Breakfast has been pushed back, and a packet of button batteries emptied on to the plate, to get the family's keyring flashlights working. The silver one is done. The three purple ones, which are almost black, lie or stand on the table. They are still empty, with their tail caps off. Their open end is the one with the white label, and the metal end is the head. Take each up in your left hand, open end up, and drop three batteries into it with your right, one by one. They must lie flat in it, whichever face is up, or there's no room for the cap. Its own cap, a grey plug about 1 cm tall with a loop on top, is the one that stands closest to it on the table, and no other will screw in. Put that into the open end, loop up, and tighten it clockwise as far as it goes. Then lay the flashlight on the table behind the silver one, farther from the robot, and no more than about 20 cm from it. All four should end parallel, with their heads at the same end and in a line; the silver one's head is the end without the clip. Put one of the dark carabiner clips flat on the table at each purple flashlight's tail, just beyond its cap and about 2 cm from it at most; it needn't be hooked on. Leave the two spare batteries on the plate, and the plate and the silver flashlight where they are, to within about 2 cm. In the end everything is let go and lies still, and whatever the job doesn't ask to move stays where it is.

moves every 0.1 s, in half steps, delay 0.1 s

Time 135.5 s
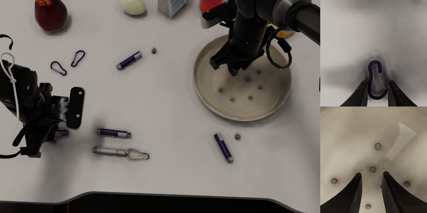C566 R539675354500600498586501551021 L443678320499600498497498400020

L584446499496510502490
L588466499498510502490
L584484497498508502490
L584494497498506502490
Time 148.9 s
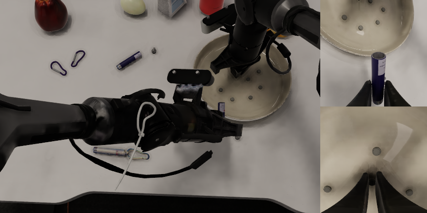C566 R539677354500600498585501552007 L527662317558577527580451466012

R486404465502502502494 L501472522535516488490
R486408457504502502494 L501472522535514488490
R483410451504502504494 L501472522535512488490
R481412449506502504494 L501472522535512488490
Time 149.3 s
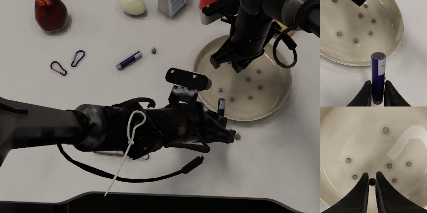C566 R537662348499600501585500552007 L526661319565568535573456448012

R481412449506502504494 L501474522535512488490
R481412449506502506494 L501476522533510488490
R481414445508502506494 L501478520536510490490
R481418445508500506494 L501482520538512492490
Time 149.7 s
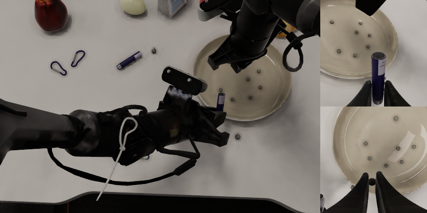C566 R534651342497600505585500552007 L526659322570559540568461438012

R479428447508500506494 L499486518536512492490
R488450463504500504494 L501488514524508495490
R486470463 L501486514524508495490
R484484463500502502494 L501486512526508495490
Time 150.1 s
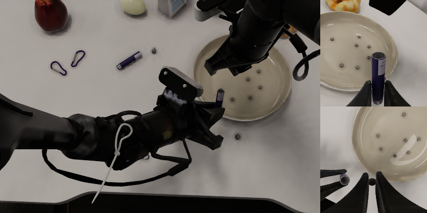C566 R531642335494599509585500553007 L525658324574550545564469429012

R480488461 L501488512528508494490
R482488467 L501488512526506495490
R487488479 L503490510518504495490
R489488485 L501488510520504495490
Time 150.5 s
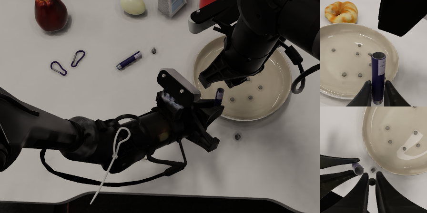C566 R528642329494600507585501553007 L525657325577542548560478423012

R489490489 L501488512524506495490
R487490489 L499488514528506496490
R487490491 L501488512526506497490
R492488494506502502494 L499486514534506494490
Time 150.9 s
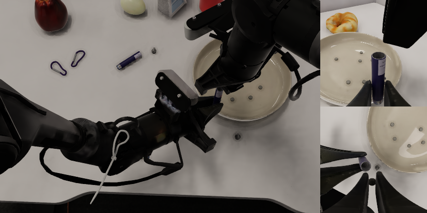C566 R527643327495600507585501552007 L524657327578536551558486420012

R494486498506502502494 L497486516542508494490
R496486500 L499486512534506494490
R496486502 L500486508520504495490
R498486502 L502488504508502498490
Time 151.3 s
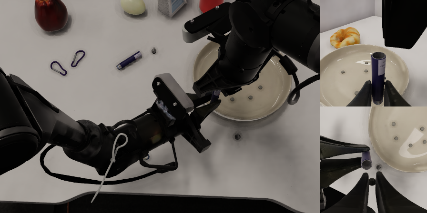C566 R527643326495600508585500552007 L524656328580526553556498417012

R498486502 L502492502
R498488502 L502494500
R498492500 L502494502
R498494500 L502494502
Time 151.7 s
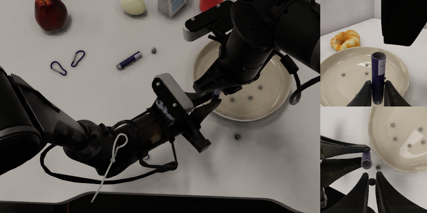C566 R527641326494599509586500552007 L524656328581525553555499417012

R498496500 L502494502
L502494502
L502496502
L502496502
L502496502
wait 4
R494504506
R492508508
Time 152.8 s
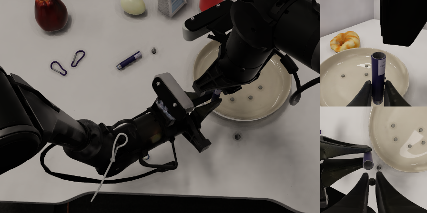C566 R526641327494599510586500552007 L524655329581525553555499416012

R489512511
R490514509
R490516509
R489516511
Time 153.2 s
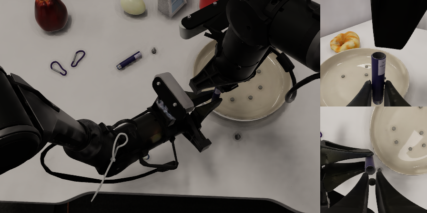C566 R525642327494599510586500552007 L524655329581525553555499416012

R489518511
R490514509
R494510506
R496508504
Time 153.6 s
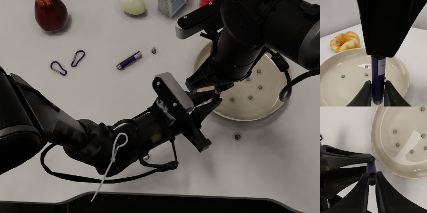C566 R524643329494599510586500552007 L524655329581525553555499416012

R498508504
R498508502
R498508502
R498506502
R500504502
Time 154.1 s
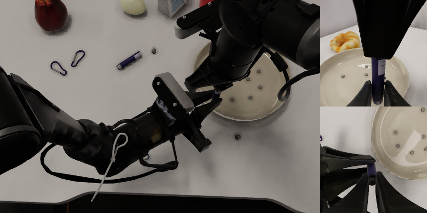C566 R524644329494599510586500552007 L524655329581525553555499416012

hold
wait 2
R500500500500498500514
R500500500500498500512
R500500500500498500509
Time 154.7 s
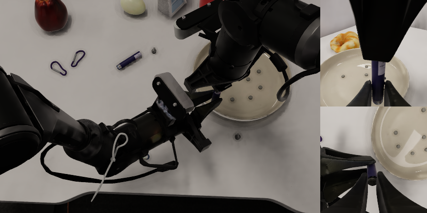C566 R524644329494599510586500552018 L524655329581525553555499416012

hold
hold
hold
R506486508
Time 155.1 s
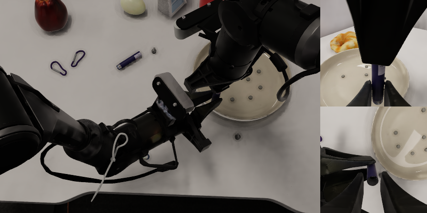C566 R524644329494599510586500552018 L524655329581525553555499416012

R511472513
R520484535498500498500
R531506552494502496500
R535524560492502496500
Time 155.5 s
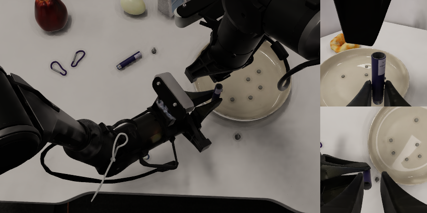C566 R525641336493599512585499553018 L524655329581525553555499416012

R528550543488500495500
R519568525486500495500
R513582513484500493500
R506558506488500497500
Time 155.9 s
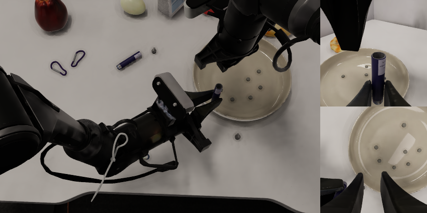C566 R529651342498600505585499553018 L524655329581525553555499416012

R504556508492502498506
R503560510494502498506
R503566510492502498500
R502554506492502498500
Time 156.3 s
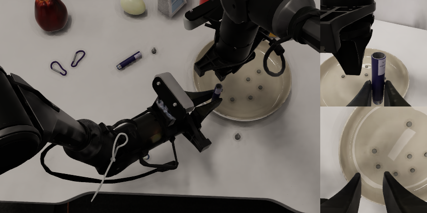C566 R530662343500600501585499553023 L524655329581525553555499416012

R504544504
R502536506498502500500
R500532506
R502530502496502500500
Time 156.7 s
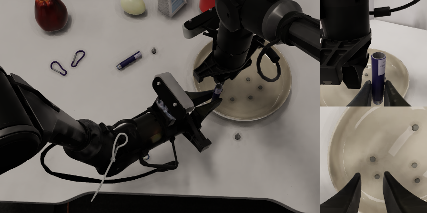C566 R530668344501600499585500553023 L524655329581525553555499416012

R504526500
R504518500
R502516502
R502516502
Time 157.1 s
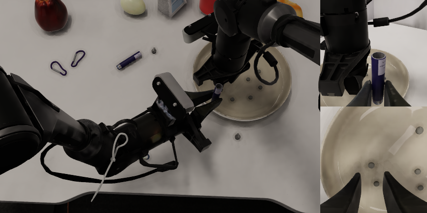C566 R531672344502600498585500553023 L524655329581525553555499416012

R502516502
R502516500
R502510498
R502506496
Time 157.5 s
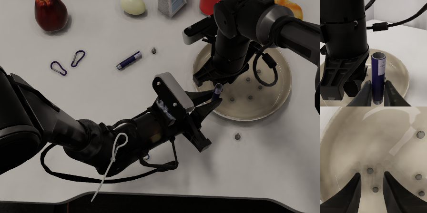C566 R530674345501600499585500553023 L524655329581525553555499416012

R502504496
R502504494
R504504494
R502502496
R502502496
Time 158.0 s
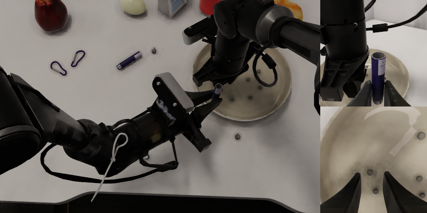C566 R530674345501600498585500552023 L524655329581525553555499416012

R502502496
R502502496
R502502496
hold
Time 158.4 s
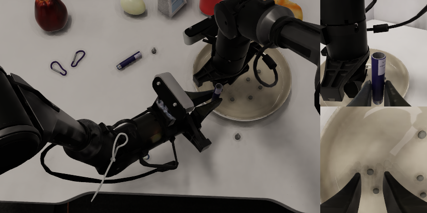C566 R531675345501600498585501552023 L524655329581525553555499416012

hold
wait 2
R500516498
R498536496
R498542496
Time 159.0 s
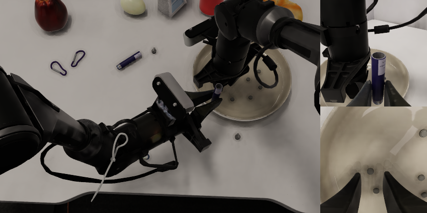C566 R531677344501600498585501552023 L524655329581525553555499416012

R498540498
R498524500
R498512500
R498512500502500500477
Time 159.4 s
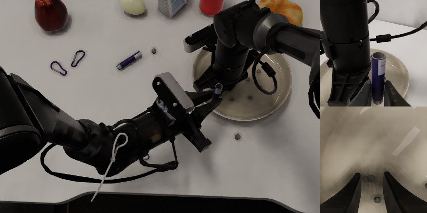C566 R531680344501600497585501552023 L524655329581525553555499416012

R498512500502500500477
R498512498500500498489
R498512496498500498494
R500512496498500498494
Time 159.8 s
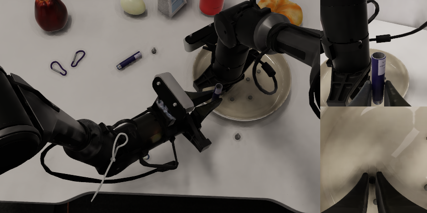C566 R531680345500600498585501552007 L524655329581525553555499416012

R500512498498500498494
R500486496
R500462494
R499420484500500500494
R497376478504500502494
R496346470508500504494
R496340462512500505494
R497348454512500507494
